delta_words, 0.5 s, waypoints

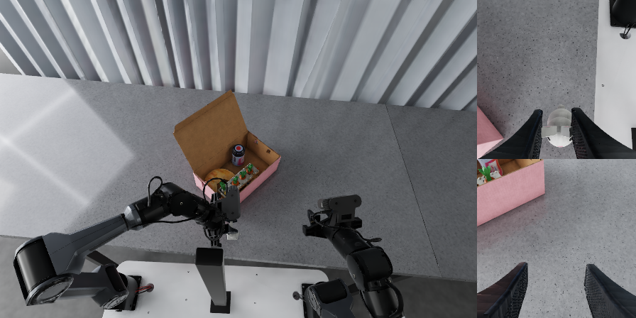R 239 660 274, -13 65 75, 99 1 16, 46. L 4 714 255, 59 80 4, 4 2 -100, 24. Camera 834, 2 83 56, 100 -3 0

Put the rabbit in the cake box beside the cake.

R right 0 close 1 L right 96 up 93 away 138 tipaway 8 ccw 30 tipright 9 close 11
